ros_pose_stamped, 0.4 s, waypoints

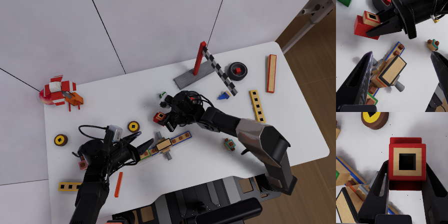R 361 68 71, 25 67 -70, 65 -65 -39, 31. L 289 142 174, 40 -82 -42, -58 -58 58, 68. Camera 177 86 823, 27 -7 -96, -26 -97 0
right_pose: {position: {x: 0.3615, y: 0.0681, z: 0.0708}, orientation: {x: -0.875, y: -0.286, z: -0.245, w: 0.304}}
right_gripper: {position: 0.0312}
left_pose: {position: {x: 0.2894, y: 0.1423, z: 0.1741}, orientation: {x: 0.822, y: -0.180, z: 0.334, w: 0.424}}
left_gripper: {position: 0.0682}

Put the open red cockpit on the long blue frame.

right_pose: {position: {x: 0.3525, y: 0.0723, z: 0.0972}, orientation: {x: -0.885, y: -0.139, z: -0.144, w: 0.420}}
right_gripper: {position: 0.0000}
left_pose: {position: {x: 0.2909, y: 0.1396, z: 0.1734}, orientation: {x: 0.819, y: -0.165, z: 0.339, w: 0.433}}
left_gripper: {position: 0.0678}
